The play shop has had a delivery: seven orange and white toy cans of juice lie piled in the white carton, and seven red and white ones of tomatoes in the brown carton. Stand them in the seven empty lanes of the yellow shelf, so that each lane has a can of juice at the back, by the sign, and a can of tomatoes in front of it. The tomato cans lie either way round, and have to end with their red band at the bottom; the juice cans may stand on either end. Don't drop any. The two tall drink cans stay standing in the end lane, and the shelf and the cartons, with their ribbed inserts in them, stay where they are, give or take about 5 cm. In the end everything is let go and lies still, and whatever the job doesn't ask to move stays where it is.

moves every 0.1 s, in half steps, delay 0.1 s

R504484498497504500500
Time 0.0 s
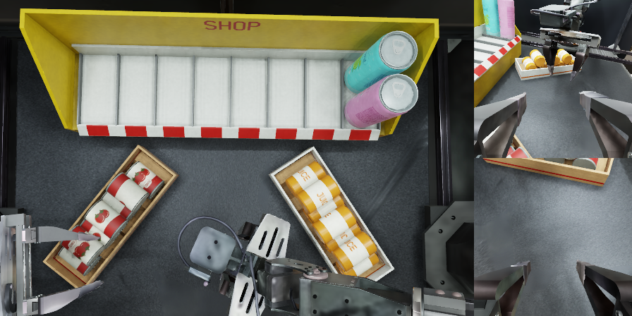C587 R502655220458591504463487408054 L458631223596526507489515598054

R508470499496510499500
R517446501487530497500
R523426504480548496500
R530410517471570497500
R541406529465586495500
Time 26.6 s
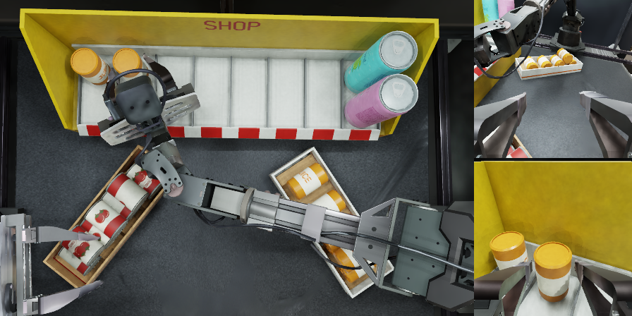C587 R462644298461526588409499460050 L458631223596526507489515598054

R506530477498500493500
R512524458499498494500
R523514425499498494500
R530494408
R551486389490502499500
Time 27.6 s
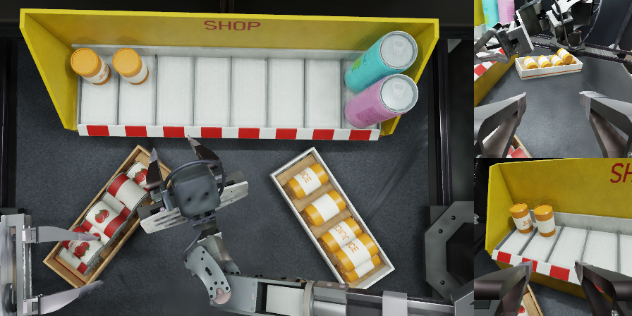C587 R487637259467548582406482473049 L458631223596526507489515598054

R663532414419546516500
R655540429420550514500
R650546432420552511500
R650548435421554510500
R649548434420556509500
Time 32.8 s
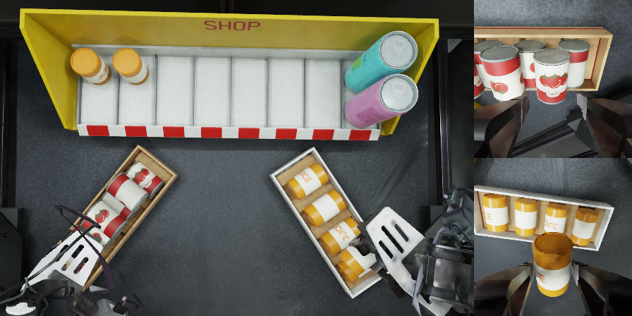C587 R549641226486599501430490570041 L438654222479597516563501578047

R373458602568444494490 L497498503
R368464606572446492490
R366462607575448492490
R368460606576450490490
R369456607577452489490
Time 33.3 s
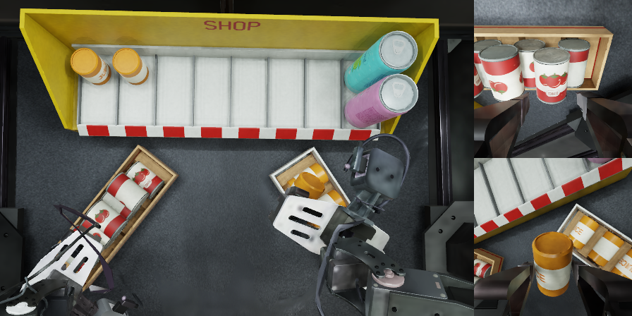C587 R523637249487588545407473526041 L438654222479596516562501578047

R372454610578456487490
R372450612580460489490
R378448615580464489490
R381444617580468489490
R397446604573474491490
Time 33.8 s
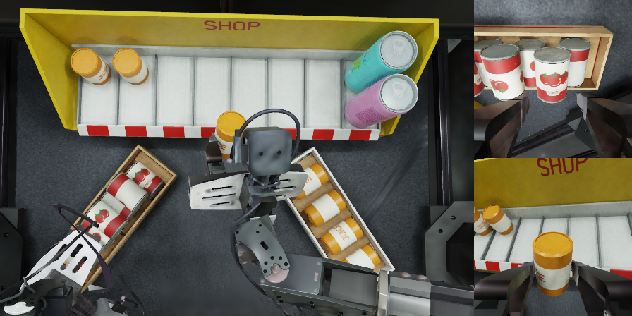C587 R497633273477554581403484483041 L438654222479597516562500578047

R412446590566480493490
R434452570547486497490
R451456558533490501490
R462470567518496507490
R466484578511498509490
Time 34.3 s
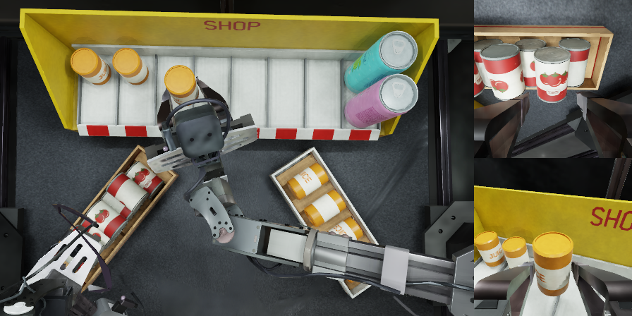C587 R484633289470529591405501468041 L438654222479597516562500578047

R471496569507500511490
R474502554505500512490
R479506522505498509490
R486512498505498507490
R488496493505498507490
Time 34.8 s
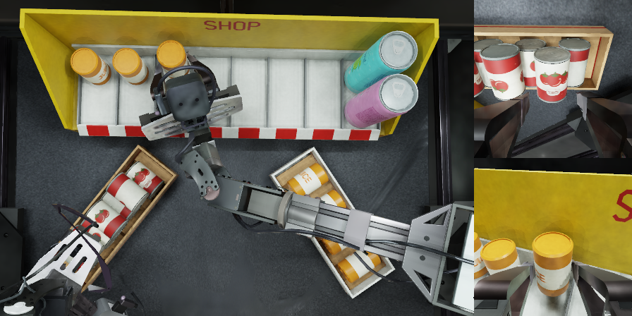C587 R480644299470528591405500469041 L438654222479597516562500578047

R489484491503498505490
R491474489503498505490
R491466489502498507490
R491464489502498507490
R491464489504498508490
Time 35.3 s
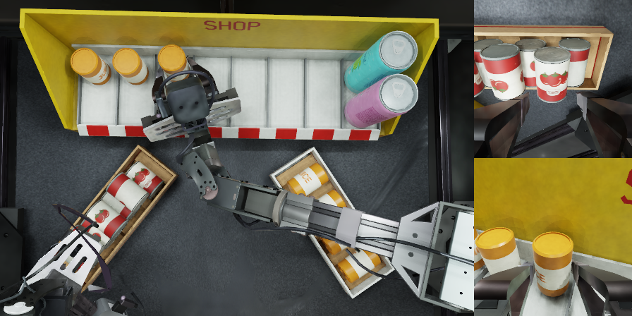C587 R480647299470528591405500469041 L438654222479597516562500578047

R491464492504498508490
R491464492505498507490
R492466494503498505490
R495470496
R497468500
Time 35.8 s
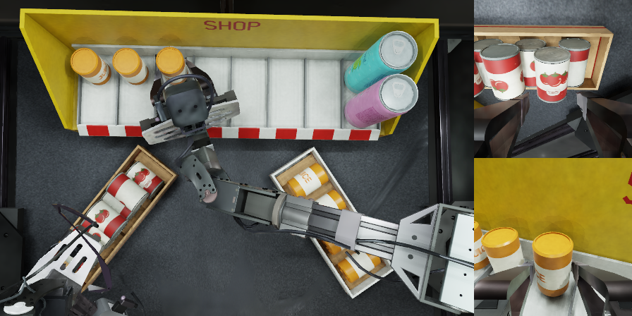C587 R479645298469527591405500468041 L438654222479597516562500578047

R499476502
R500488500
R500494500
hold
hold
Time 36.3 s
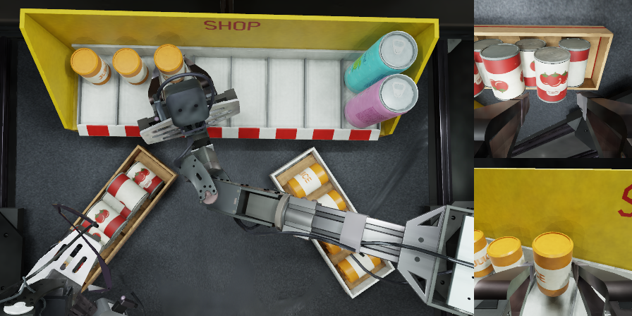C587 R479642298469526591405498468041 L438654222480597516562500578047

hold
L501506498
L503512497
L503516497
L503520497
L500520497
L498520499
L498522499
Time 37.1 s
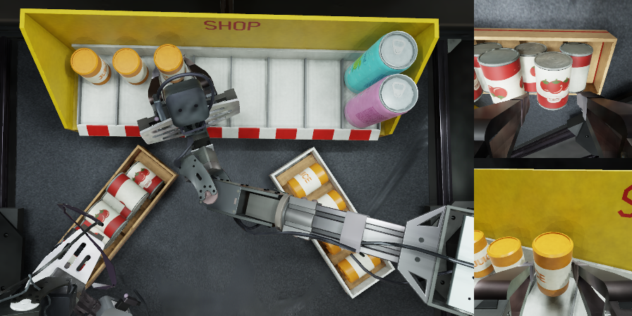C587 R479642298468526591405498468041 L438657222480597516562500579047

L498522499
L500522500
L500520500
L497522500
L497522500
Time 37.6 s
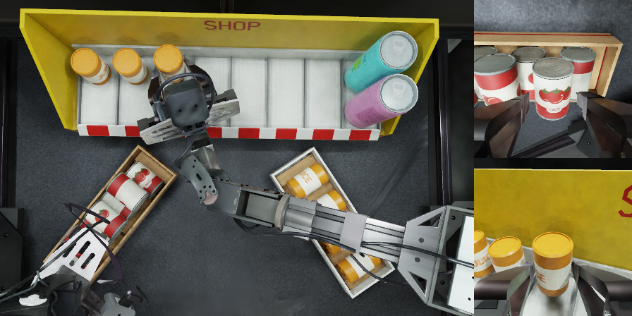C587 R479642298468526591405498468041 L438660222480597516562500578047

L498520499
L499516502
L497516500
L497516500
L497516500
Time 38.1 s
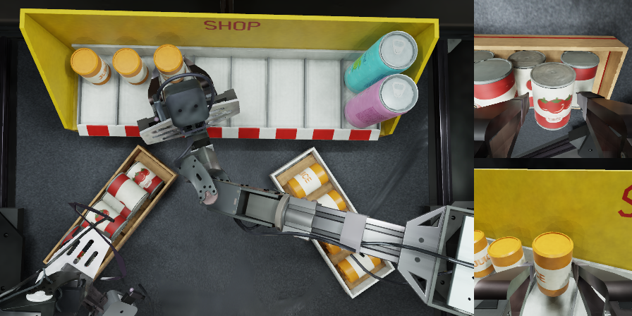C587 R479642298468526591405498468041 L439663222480597516562500578047

L497516500
L497516500
L497516500
L499516502
L500500500500500500500
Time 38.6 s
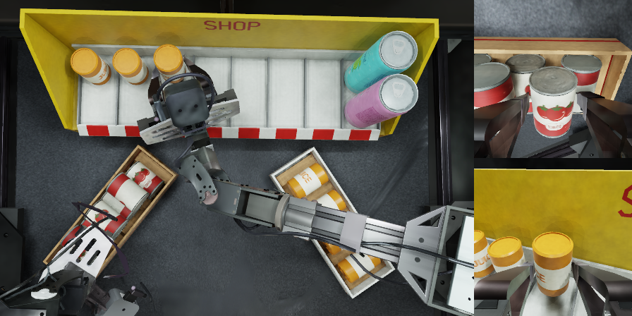C587 R479642298468526591405498468041 L439665222480597516562500578047

L500500500
L498500499
hold
R500512500 L497500500500500500481
R500520503498500496490 L497502500500500500481
R500532500498500493490 L499502502502500501487
R500540500498500493490 L497500500500500503489
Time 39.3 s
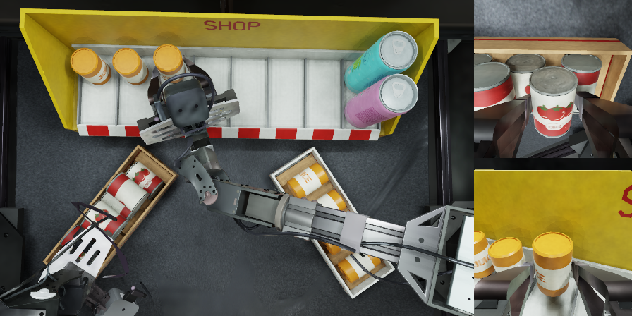C587 R479642298468526591405498468041 L439665222480597516562500578040

R500542500498500493490 L498482499499500502489
R500538500498500493490 L498466499499500502489
R502528501499500494514 L503440500500498500490
R500524503499500494511 L509422502503496497490
R498522499499500494507 L513414516514482493490
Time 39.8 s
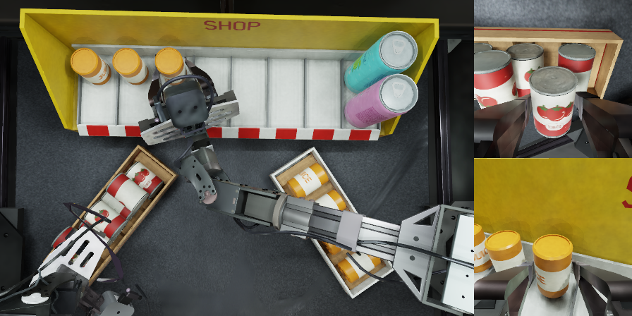C587 R479645298469526591405499468051 L437657222478596516561501579040

R498520496 L515412528523470491490
R505512473 L518434547537454487490
R507504448 L520452561548442483490
R519490414498498493500 L522466576561432473490
R529472397501496490500 L523472585567428467490
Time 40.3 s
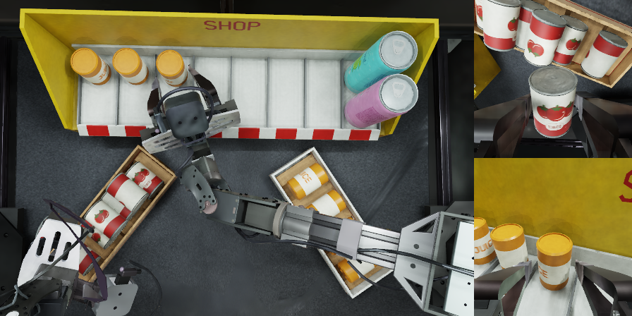C587 R481645291469527591405501468051 L438645233477591535522470593040

R550472393499498473500 L518476591570430460490
R568480400498502459500 L513478597570432457490
R581498425490504437500 L510480597569438448490
R590516448484504419500 L512480598566444443490
R593532463476496407500 L516478597564450436490
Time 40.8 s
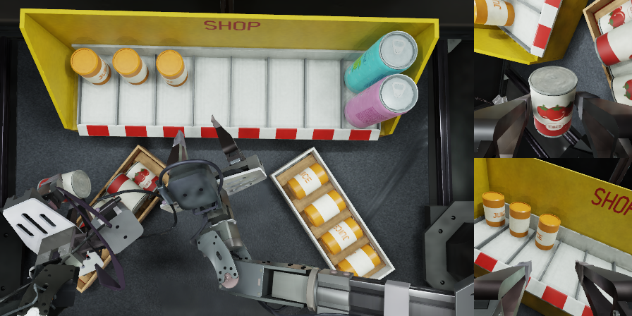C587 R494639271480539590413535466051 L441641253480572566455433559040

R592540470469492403500 L513476597565454432490
R593542473459482406500 L511476596562462426490
R593540476451478409500 L511474596558468424490
R590538476444470417500 L511476590553476424490
R591542475440466422500 L509476589549482426490
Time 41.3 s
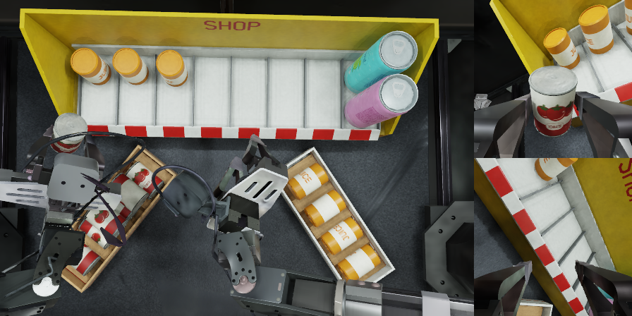C587 R513645263505569572465569437051 L443636274489546588408462509040

R588542469436454431500 L512480573540492437490
R586542465430448437500 L514482558532500449490
R585540461427442447500 L513490537521504468490
R583538460426440454500 L510496522514506483490
R572536461433444468500 L511506509508506494490
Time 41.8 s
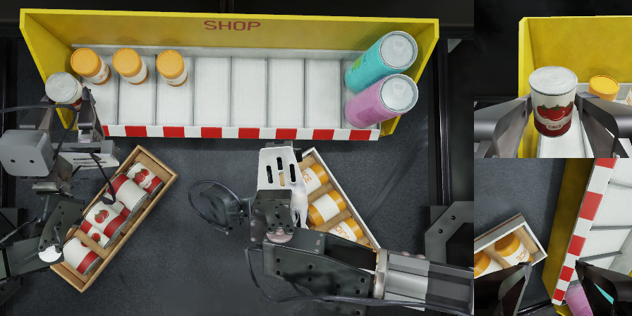C587 R530650255520591537530530409051 L445634285500529596400500500040

R560534462438450477500 L510516501506504499490
R538534470455466488500 L508518499
R521532475470480496500 L507514498
R510548485484492497500 L507506498
R506564492493500496500 L504500498
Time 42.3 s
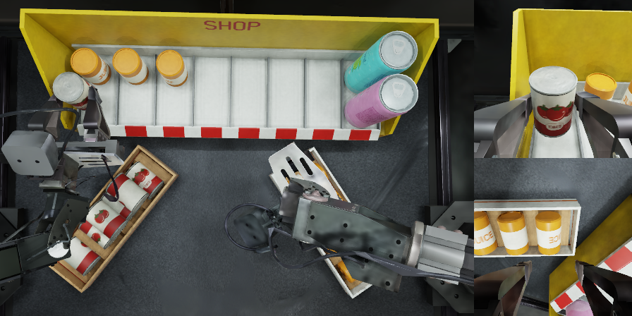C587 R538654249520597515555501416051 L446637285501527596400501501040

R505564497495502493500 L504498498
R507558498495502493500 L504498498
R510544498495502493500 L504498498
R508534496495502493500 L504498498
R510528498495502493500 L504498498
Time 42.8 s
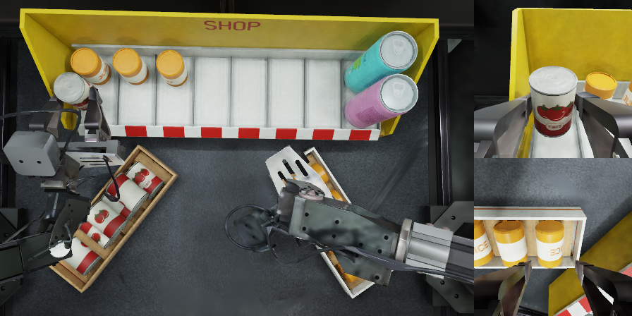C587 R537660249520597515556501417051 L446637285501527596400501501040

R508526496495502493500
R511526496495502493500
R510526498495502493500
R507520498
R506512499
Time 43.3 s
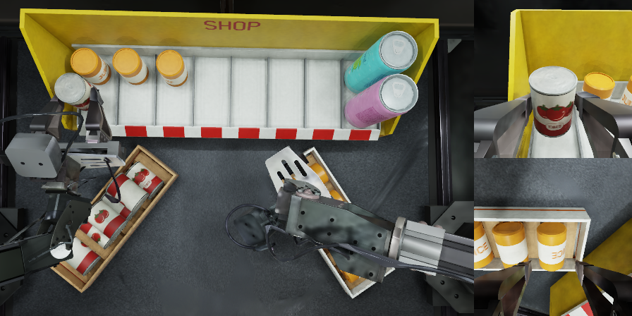C587 R538662249522597513555499417051 L447637285502526596400500502040

R503506500
hold
hold
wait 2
L500506500
L501510498
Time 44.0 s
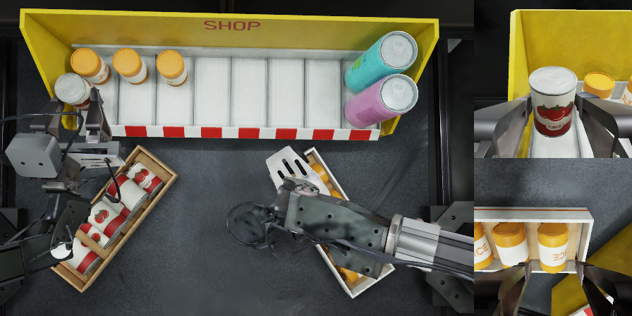C587 R538663249523597513555498416051 L447637285502526596400500502040

L500516500
L500518500
L500518500
L498518499
L497518500
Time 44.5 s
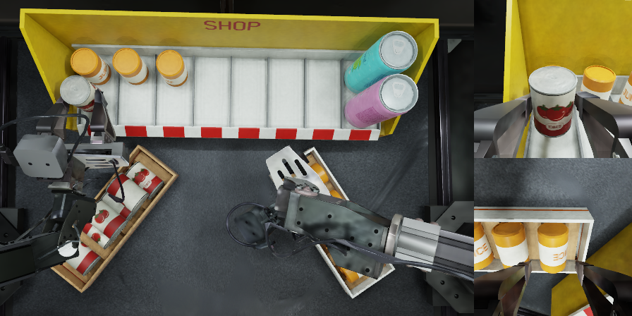C587 R538663249523597513555498416051 L447640285502526596400501502040

L497518500
L498518499
L496518499
L496516499
L498516499
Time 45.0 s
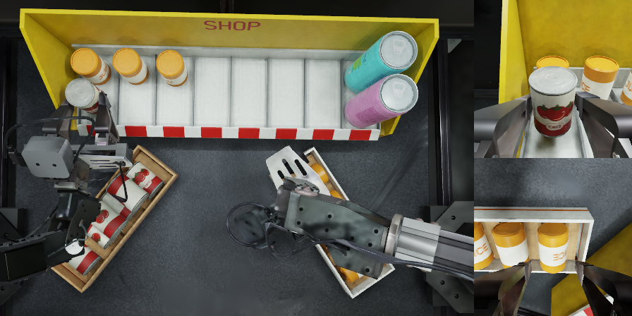C587 R538663249523597513555498416051 L447644285502526596400501502040

L498518499
L498516499
L498514499502502501490
L496512499
L496512499
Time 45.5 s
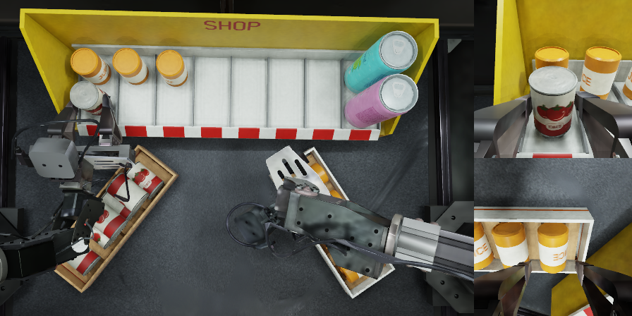C587 R538663249523597513555498416051 L448647285502526597400500502040

L496512499
L496512499
L497512500
L500500500
L500500500500500500490
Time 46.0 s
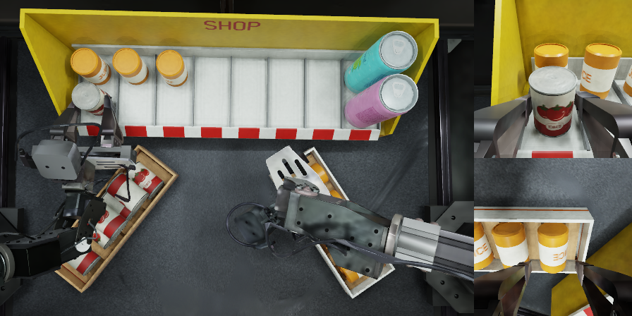C587 R538663249523597513555498416051 L448648285503524597400500503040

hold
hold
R500512503502500501500 L498502499498500499514
R499528507 L498500499498500499508
R498540506 L501496498
R502546504 L501494496
